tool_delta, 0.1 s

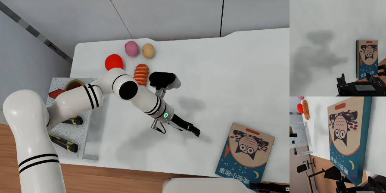R 158 898 -62, -86 52 2, 50 84 -22, 63. L -54 773 123, 40 89 -22, 81 -45 -37, 62. Camera 919, -24 92 30, 97 26 0

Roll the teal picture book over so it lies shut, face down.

R507491513500498500500 L500500500500500500501
